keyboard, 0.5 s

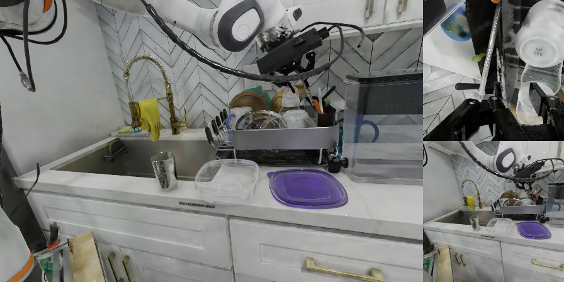R 260 78 649, 52 78 35, -84 39 37, 38. Camera 557, -4 33 94, 99 11 0

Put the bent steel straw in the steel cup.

> d4 f5 w3
